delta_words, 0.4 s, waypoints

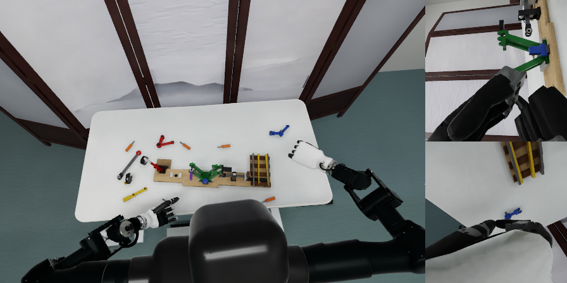R 332 923 421, -1 94 35, -89 -17 43, 0, tips -17 148 181, -14 172 188, -25 143 149, -46 148 144, -68 151 138. L -147 1020 277, 62 -11 78, 0 99 14, 18, tips 45 121 189, 45 180 195, 49 130 149, 69 135 140, 89 138 130. Camera 1143, 0 88 47, 100 0 0

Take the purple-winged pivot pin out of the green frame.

R right 0 tipaway 0t500499500i500499500m500500500 L right 6 up 2 away 8 tipnear 14 ccw 15 tipright 17 close 2t500500500i500500500
